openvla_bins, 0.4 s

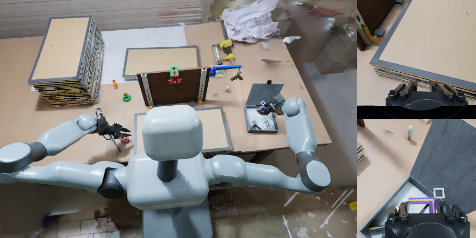R 522 -65 1291, -14 -2 99, 79 -60 10, 56. L -296 87 1239, 59 19 78, 34 82 -45, 27. Camera 1215, -1 -47 -88

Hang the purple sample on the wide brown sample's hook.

115 122 124 145 133 128 44 128 128 128 128 128 128 76
